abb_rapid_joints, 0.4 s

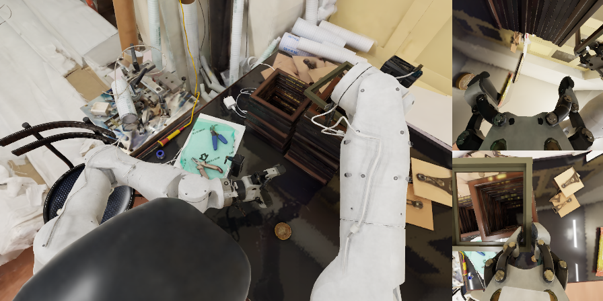R joints 45 -90 -25 -32 20 42 77, 646 -133 341, 61 -15 -78, -24 -97 0, 18. L joints 27 -50 -25 -129 -87 13 45, 444 -34 179, 75 -63 -20, 31 7 95, 120. Camera 148 -67 836, 39 29 -87, 59 -80 0
T_ROB_R: MoveAbsJ [44.6,-90.4,-24.9,-31.7,20.3,41.7,77.1], vmax, fine, tool0;
T_ROB_R: g_MoveTo 18.2;
T_ROB_L: MoveAbsJ [27.2,-49.6,-25.2,-129.0,-87.0,13.2,44.6], vmax, fine, tool0;
T_ROB_L: g_MoveTo 120.2;

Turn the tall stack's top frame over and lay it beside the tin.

T_ROB_R: g_MoveTo 0.0;
T_ROB_L: MoveAbsJ [26.2,-50.1,-23.3,-129.3,-88.4,12.5,46.8], vmax, fine, tool0;
